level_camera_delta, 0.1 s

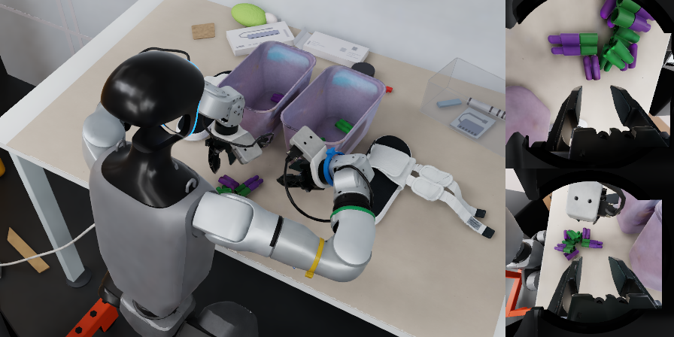R 72 820 743, -66 58 48, 60 2 80, 41. L -63 876 818, -10 99 -8, -71 -12 -69, 44. Camera 929, 0 74 68, 100 0 0

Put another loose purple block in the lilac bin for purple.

R503499500500502500501 L502500499499499499501
